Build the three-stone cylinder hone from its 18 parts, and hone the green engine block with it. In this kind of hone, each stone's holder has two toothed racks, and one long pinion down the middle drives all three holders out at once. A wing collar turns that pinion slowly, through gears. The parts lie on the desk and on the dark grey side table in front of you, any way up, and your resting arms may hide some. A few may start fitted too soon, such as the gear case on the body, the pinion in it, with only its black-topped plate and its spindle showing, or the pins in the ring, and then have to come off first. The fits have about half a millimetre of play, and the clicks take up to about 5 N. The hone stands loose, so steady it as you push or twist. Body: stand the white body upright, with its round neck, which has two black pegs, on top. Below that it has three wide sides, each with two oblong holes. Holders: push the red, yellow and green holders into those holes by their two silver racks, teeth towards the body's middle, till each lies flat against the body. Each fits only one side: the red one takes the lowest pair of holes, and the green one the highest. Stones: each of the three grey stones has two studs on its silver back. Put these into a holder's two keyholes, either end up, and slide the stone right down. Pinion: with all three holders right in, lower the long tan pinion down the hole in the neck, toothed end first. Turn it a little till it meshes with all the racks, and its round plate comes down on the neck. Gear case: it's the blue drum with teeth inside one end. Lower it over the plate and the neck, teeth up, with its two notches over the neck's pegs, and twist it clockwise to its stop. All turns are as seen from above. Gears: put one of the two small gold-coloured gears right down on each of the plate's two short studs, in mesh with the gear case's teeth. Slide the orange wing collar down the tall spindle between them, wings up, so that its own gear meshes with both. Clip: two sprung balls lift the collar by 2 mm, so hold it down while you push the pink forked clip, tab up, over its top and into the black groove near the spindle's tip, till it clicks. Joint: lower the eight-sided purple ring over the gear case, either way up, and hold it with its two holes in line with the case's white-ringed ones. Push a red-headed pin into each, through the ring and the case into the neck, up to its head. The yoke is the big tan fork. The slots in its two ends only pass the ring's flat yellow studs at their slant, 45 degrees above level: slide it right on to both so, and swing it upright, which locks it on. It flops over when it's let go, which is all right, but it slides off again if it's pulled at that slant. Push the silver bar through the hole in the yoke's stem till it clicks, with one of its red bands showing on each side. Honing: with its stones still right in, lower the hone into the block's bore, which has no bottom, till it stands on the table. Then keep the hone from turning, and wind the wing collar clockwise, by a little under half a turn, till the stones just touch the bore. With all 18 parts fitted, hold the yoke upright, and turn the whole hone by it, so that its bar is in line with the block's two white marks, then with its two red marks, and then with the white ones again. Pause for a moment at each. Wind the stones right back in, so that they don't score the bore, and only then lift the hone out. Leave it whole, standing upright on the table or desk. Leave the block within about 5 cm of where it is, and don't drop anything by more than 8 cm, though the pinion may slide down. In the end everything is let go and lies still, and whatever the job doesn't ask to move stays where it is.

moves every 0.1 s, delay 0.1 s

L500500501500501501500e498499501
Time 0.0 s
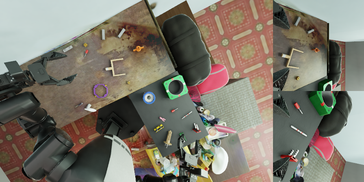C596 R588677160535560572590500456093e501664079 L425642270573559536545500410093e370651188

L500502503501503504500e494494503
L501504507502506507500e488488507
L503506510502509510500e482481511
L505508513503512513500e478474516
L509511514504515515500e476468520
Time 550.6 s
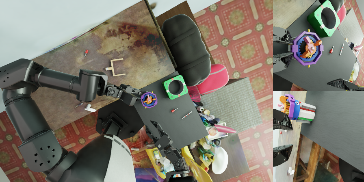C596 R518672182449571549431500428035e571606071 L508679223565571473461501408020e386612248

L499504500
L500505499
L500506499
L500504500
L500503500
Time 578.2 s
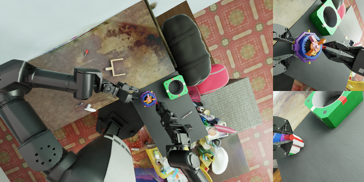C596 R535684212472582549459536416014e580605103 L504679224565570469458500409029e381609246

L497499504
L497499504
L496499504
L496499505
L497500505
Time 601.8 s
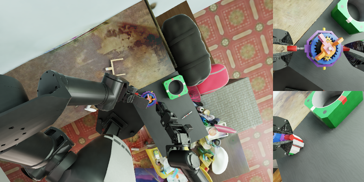C596 R535684212472582549459536416014e580605103 L499686227529595488458501409014e439549240

L508499496
L508498497
L509498497e498504504
L510498497e498505504
L510497497
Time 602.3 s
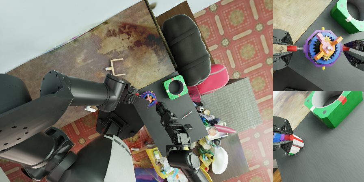C596 R535684212472582549459536416014e580605103 L500686226528595488458501409014e439550240

L510497497
L510497497
L510497497
L510497497
L510497496
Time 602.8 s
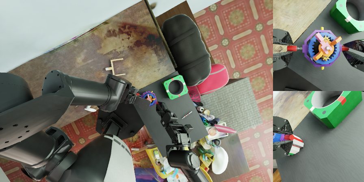C596 R535684212472582549459536416013e580605103 L501686226528595488458501409014e440550241

R498500500 L511497496
R498500500 L511497496
R498500500 L512497495e499504503
R497500500 L512496495e499504504
R497500500 L513496494499501497490
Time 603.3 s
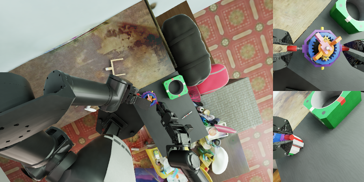C596 R536684212473583549459536416013e580605103 L501687226527596489459501409014e440551241

R497500500 L513496494499501497490
R496500500 L513496494499501497490
R496500500 L513496494499501497490
R496499500 L512496494499501497490
R496499500 L512496494499501497490
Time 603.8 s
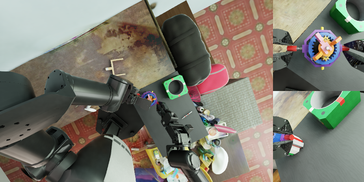C596 R536684212473583549459536416013e580605103 L502687226527596489459501409013e440551241

R495500499 L512496494499501497490
R495500500 L512496495499501497490
R495500500 L511496495499501497490
R495500500 L511496494499501497490
R495500500 L511496494499501497490
R495500500 L511496495499501497490
R495500500 L511496495499501497490
R495500500 L511496494499501497490
R495500500 L511496495499501497490
R495500500 L508497496
R495500500 L504498498500500499490
R495500500 L504498498
R495500500 L502499499
R495500500 L499499501
R495500500 L497499501
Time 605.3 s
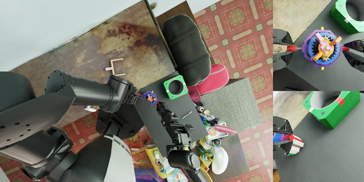C596 R536684212473583549459537416013e580605103 L502687226527596489459501409013e440551241

R496500499 L496499502
R497500499 L495500502
L495500502
L494500503499500500490
R501501499 L495500502
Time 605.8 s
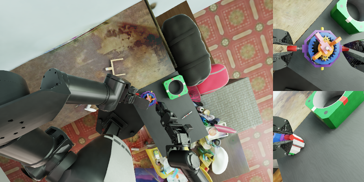C596 R534684212471582549460537416013e580605103 L500686227528595488458501409013e437551242

R502501499 L495500502
R503501499 L494501503
R503501499 L493501503
R502501500 L492502503
R502501500 L493501503500500500490e492502503
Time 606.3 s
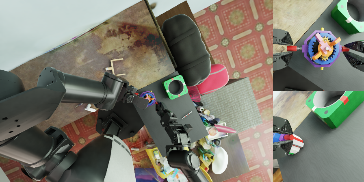C596 R534684212471582549460537416013e580605103 L499686227529595488458501409014e435551242

L494501503e492502503
L494501502
L494502502
L494502502
L494502503
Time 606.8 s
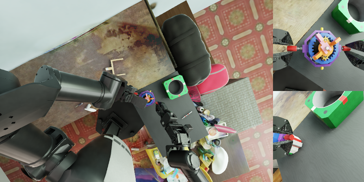C596 R535684212472582549460536416014e580605103 L498686227530595487458501409014e433552243

L494502503
L493502503499500500490
L493501502
L493501502
L494501502
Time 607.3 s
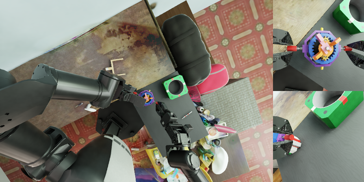C596 R535684212472582549460536416014e580605103 L497686228531594487458501409013e431552244

L494502502
L495502501
L496502501
L496501501
L496501501
L497501500
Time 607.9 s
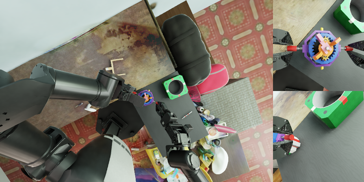C596 R535684212472582549460536416014e580605103 L496686228530594486458501409013e430552244

L498501500
hold
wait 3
L497500501
L494500503
L494499503
